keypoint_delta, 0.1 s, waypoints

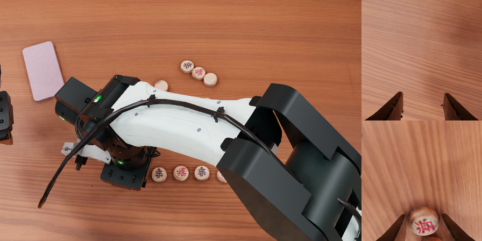R -83 691 240, 0 100 2, 26 -2 97, 32. L -306 622 272, 0 100 0, 97 0 24, 33. Camera 707, 0 90 44, 100 0 0

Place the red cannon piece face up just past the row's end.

R515450516487501514493499502 L500500501496500498504500501
